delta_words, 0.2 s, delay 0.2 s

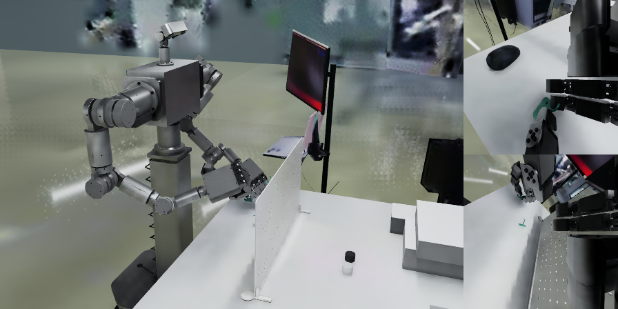R 18 756 1695, 32 73 61, -86 -5 51, 32, tips -108 -50 143, -113 -82 143, -90 -100 143, -51 -80 42, -35 -101 42. L 95 970 2046, 24 87 43, 92 -6 -38, 13, tips -109 65 134, -100 78 132, -74 91 132, -46 83 41, -29 104 40. Camera 1015, 0 34 94, 100 0 0

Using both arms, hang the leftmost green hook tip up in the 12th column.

R right 0 tipaway 0 close 2t500501501r500500499l500500499 L left 6 down 2 away 13 ccw 8 close 2t500500500m501499500r500500500l500500499
